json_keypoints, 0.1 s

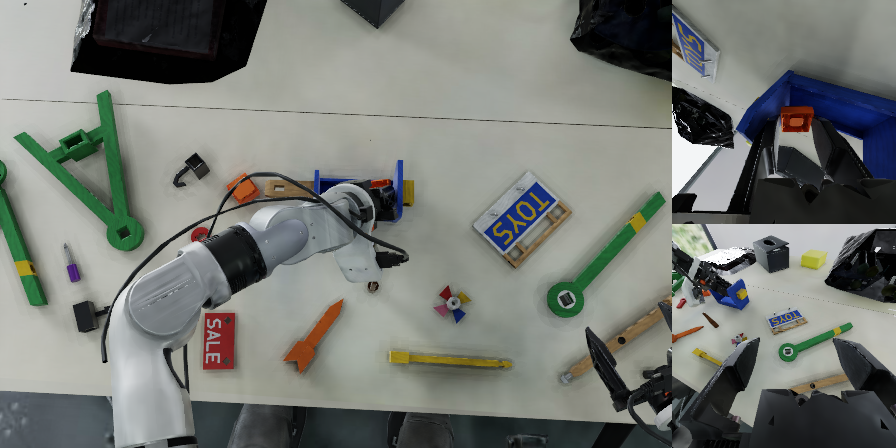R 233 -293 136, 83 37 -42, 40 -91 0, 82. L 376 -13 44, 46 -35 -82, -6 91 -42, 31. Camera 145 19 834, 24 2 -97, 10 -100 0
{"right": {"points": [133.3, -337.4, 186.7, 212.4, -246.6, 136.7, 253.5, -339.8, 136.3]}, "left": {"points": [321.3, 29.3, 142.4, 375.0, 10.3, 33.7, 377.8, -35.6, 54.9]}}

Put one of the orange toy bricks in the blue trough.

{"right": {"points": [133.3, -337.4, 186.8, 212.4, -246.6, 136.7, 253.5, -339.7, 136.3]}, "left": {"points": [320.0, 30.1, 131.1, 374.6, -1.5, 28.6, 375.7, -19.7, 36.7]}}
